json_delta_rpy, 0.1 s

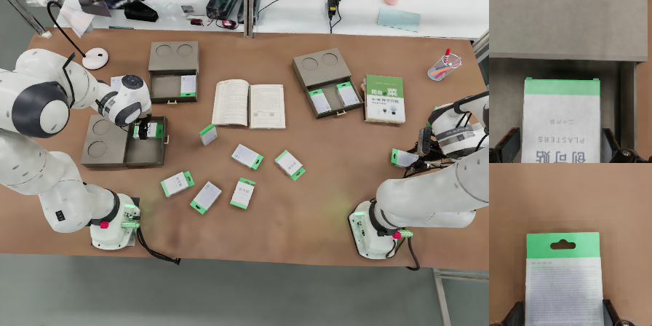R 261 -724 18, 7 24 -97, 97 -26 0, 76. L 370 458 24, -2 23 -97, 100 8 0, 79. Camera -168 -12 1073, 35 1 -94, 3 -100 0

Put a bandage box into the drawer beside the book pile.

{"right": {"position": {"x": -0.1, "y": 0.0, "z": 0.9}, "rotation": {"roll": 0.2, "pitch": -0.1, "yaw": 0.0}, "grip": 0.76}, "left": {"position": {"x": 0.2, "y": 0.0, "z": 7.7}, "rotation": {"roll": 0.0, "pitch": 0.1, "yaw": 0.1}}}
